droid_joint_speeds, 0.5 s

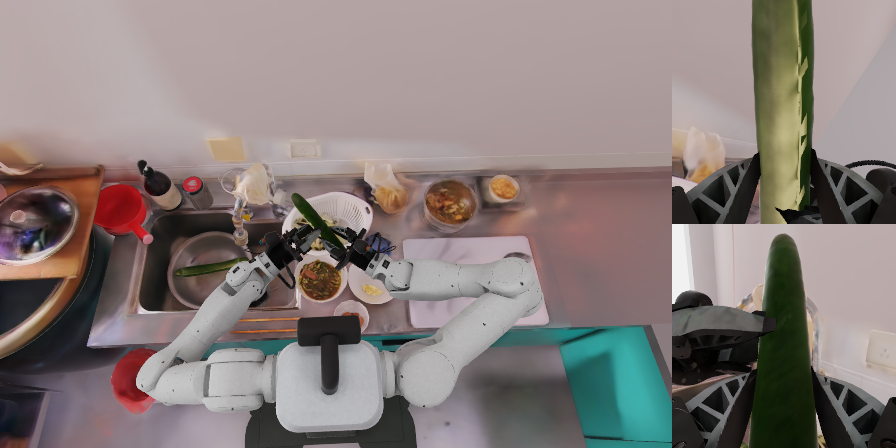R joints -159 36 122 -125 72 -41 -17, 414 4 482, 58 82 4, 82 -58 0, 37. L joints 86 -38 -63 -121 -84 2 -17, 422 23 509, 56 -80 20, -74 -37 56, 36. Camera -96 -3 1537, 45 -2 -89, -4 -100 1

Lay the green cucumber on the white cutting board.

[0.00, 0.01, 0.01, 0.00, 0.00, 0.00, -0.01, 1.00, 0.00, 0.00, -0.01, 0.00, 0.00, 0.00, -0.01, 0.15]
